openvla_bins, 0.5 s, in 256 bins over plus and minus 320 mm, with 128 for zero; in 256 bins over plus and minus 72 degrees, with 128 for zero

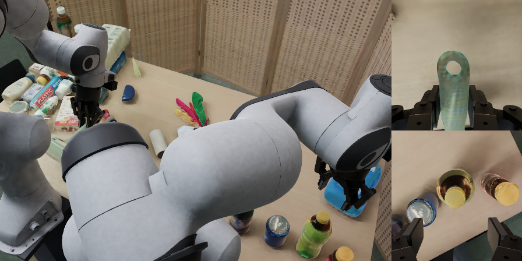R 315 145 863, -1 67 75, 57 61 -54, 58. L -358 -14 1238, -21 86 46, 83 41 -39, 24. Camera 1023, 0 -67 -75

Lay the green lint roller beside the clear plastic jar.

128 128 128 128 128 128 173 90 136 142 125 121 126 0
